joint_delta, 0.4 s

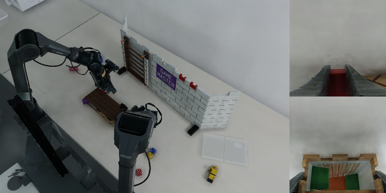R joints 30 116 -53 79 40 50, 259 3 31, -5 69 -72, -100 -6 1, 84. L joints -25 104 -56 5 38 -28, 315 177 39, 17 1 -98, 1 -100 -1, 20. Camera -108 -512 1010, 43 43 -79, 70 -71 -1

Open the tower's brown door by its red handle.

R502499503493488510459 L475389501527571463496
